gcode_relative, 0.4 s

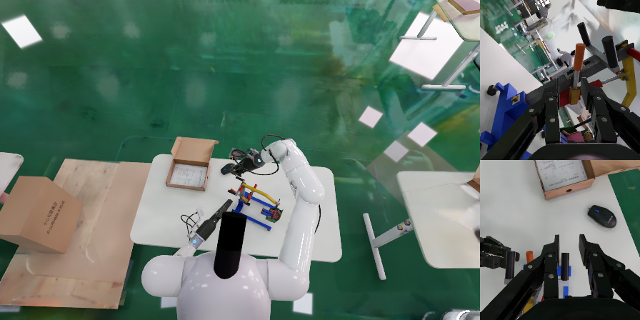R 553 -5 299, 22 48 -85, 93 -38 2, 25. L 431 17 170, 78 -61 14, -38 -28 88, 28. Camera -116 -36 1495, 52 0 -85, 3 -100 1

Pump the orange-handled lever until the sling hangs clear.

M2
